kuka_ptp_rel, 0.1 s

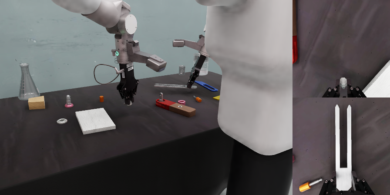R joints 76 44 -91 -71 44 45 43, 542 -211 44, 17 31 -93, 82 -58 -4, 34. L joints -93 30 115 -82 -2 -12 -63, 452 115 49, 0 -7 -100, -47 88 -6, 15. Camera -321 454 366, 83 -44 -34, -46 -89 0

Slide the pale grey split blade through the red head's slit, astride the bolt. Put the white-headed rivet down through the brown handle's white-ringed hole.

R: PTP_REL {A1 0.72, A2 -0.63, A3 -1.45, A4 2.63, A5 -1.80, A6 -6.33, A7 4.79}
R: GRIP(0.0)
L: PTP_REL {A1 1.39, A2 0.11, A3 -1.46, A4 2.31, A5 -4.18, A6 -1.32, A7 -0.26}
L: GRIP(0.0)
